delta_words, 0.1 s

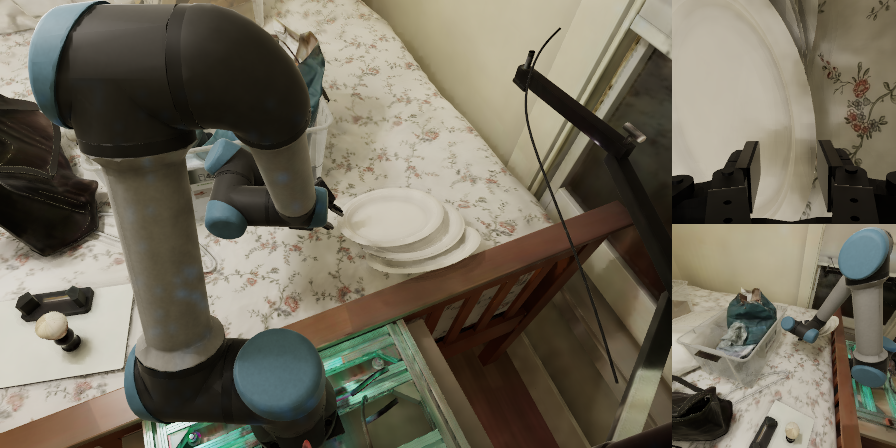R -13 785 598, 75 66 -2, -59 65 -48, 31. Camera 881, 0 80 59, 100 0 0

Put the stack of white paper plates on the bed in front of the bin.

R right 4 down 8 near 1 tipaway 0 open 1
